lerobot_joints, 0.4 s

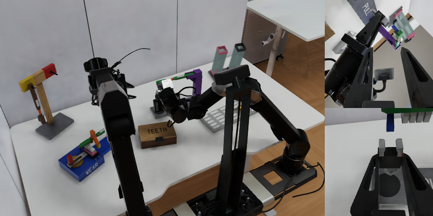R joints 55 133 -85 -24 -58 21, 425 22 102, 97 -11 -23, -12 -99 -1, 27. L joints -8 112 -104 45 -44 -81, 401 151 187, 30 -75 -59, 73 -23 65, 35. Camera -504 504 922, 68 -36 -65, -48 -88 -1
{"right_j1.pos": 54.7, "right_j2.pos": 132.5, "right_j3.pos": -85.3, "right_j4.pos": -24.0, "right_j5.pos": -58.3, "right_j6.pos": 20.9, "right_grip.pos": 28, "left_j1.pos": -8.2, "left_j2.pos": 111.6, "left_j3.pos": -103.5, "left_j4.pos": 44.7, "left_j5.pos": -44.2, "left_j6.pos": -81.3, "left_grip.pos": 36}

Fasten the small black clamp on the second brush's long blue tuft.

{"right_j1.pos": 54.2, "right_j2.pos": 134.2, "right_j3.pos": -84.4, "right_j4.pos": -31.2, "right_j5.pos": -58.5, "right_j6.pos": 15.9, "right_grip.pos": 16, "left_j1.pos": -8.2, "left_j2.pos": 111.6, "left_j3.pos": -103.5, "left_j4.pos": 44.7, "left_j5.pos": -44.2, "left_j6.pos": -81.3, "left_grip.pos": 38}
